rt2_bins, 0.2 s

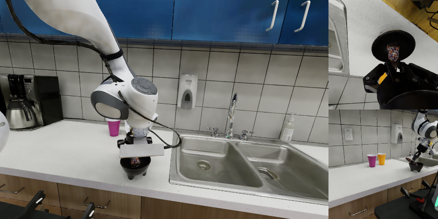R 397 -177 75, 43 24 -87, -48 88 0, 24. Camera -86 -359 390, 97 13 -23, 14 -99 7

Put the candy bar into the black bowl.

0 128 128 128 128 128 128 254
